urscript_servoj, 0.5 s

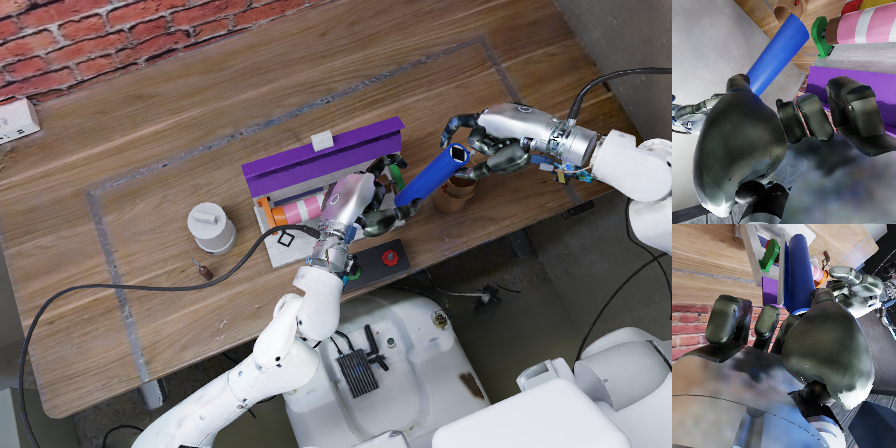R joints -70 -54 44 -152 22 -40 48, 393 -171 431, 5 84 -54, -100 3 -4, 36, tips 41 -138 241, 41 -188 242, 32 -140 150, 53 -143 142, 67 -149 120. L joints 34 52 37 -158 -23 52 9, 397 -95 377, -2 -92 -38, 100 -4 4, 56, tips -12 134 241, -11 202 239, 4 149 142, 22 153 132, 41 163 118. Camera 101 162 1357, 28 -12 -95, -39 -92 0
servoj([-1.2165, -0.9493, 0.7752, -2.6583, 0.3821, -0.6918, 0.8321]) # right
rq_move(158) # right
set_thumb([0.041, -0.138, 0.241]) # right
set_index([0.041, -0.188, 0.242]) # right
set_middle([0.032, -0.140, 0.150]) # right
set_ring([0.053, -0.143, 0.142]) # right
set_little([0.067, -0.149, 0.120]) # right
servoj([0.5956, 0.9153, 0.6482, -2.7630, -0.3980, 0.9075, 0.1566]) # left
rq_move(106) # left
set_thumb([-0.012, 0.134, 0.241]) # left
set_index([-0.011, 0.202, 0.239]) # left
set_middle([0.004, 0.149, 0.142]) # left
set_ring([0.022, 0.153, 0.132]) # left
set_little([0.041, 0.163, 0.118]) # left

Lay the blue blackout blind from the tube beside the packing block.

servoj([-1.2159, -0.9493, 0.7742, -2.6582, 0.3822, -0.6923, 0.8313]) # right
rq_move(255) # right
set_index([0.041, -0.187, 0.242]) # right
servoj([0.5287, 0.8174, 0.7983, -2.7450, -0.3165, 0.9974, 0.2056]) # left
rq_move(98) # left
set_thumb([-0.012, 0.135, 0.241]) # left
